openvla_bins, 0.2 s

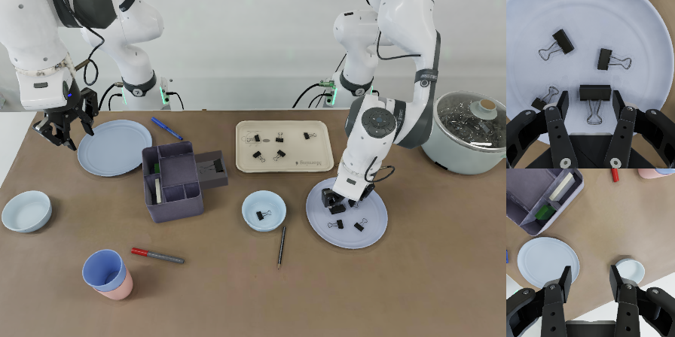R -379 -66 768, -8 59 81, -51 67 -54, 48. L 246 104 985, -2 58 81, -97 20 -16, 59. Camera 886, 2 -58 -81

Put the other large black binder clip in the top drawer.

128 128 128 128 128 128 143 128 130 130 128 128 128 173
